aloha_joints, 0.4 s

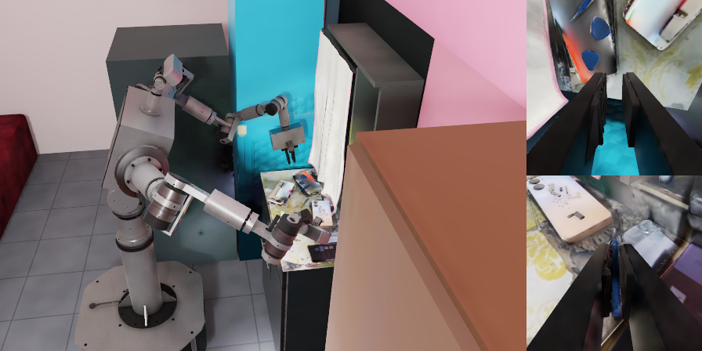R joints -13 47 17 -84 34 28 45, 553 -124 36, 56 52 -64, 68 -73 0, 7. L joints 14 77 -72 -78 -25 113 43, 515 307 100, 17 1 -98, -98 -9 -17, 14. Camera 138 -1490 1265, 11 82 -56, 99 -14 0
[0.237, 1.349, -1.260, -1.368, -0.441, 1.972, 0.751, 0.19, -0.220, 0.821, 0.301, -1.458, 0.590, 0.485, 0.779, 0.09]

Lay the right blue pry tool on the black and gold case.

[0.237, 1.349, -1.260, -1.368, -0.441, 1.972, 0.751, 0.20, -0.208, 1.059, 0.409, -1.367, 0.415, 0.612, 0.850, 0.00]
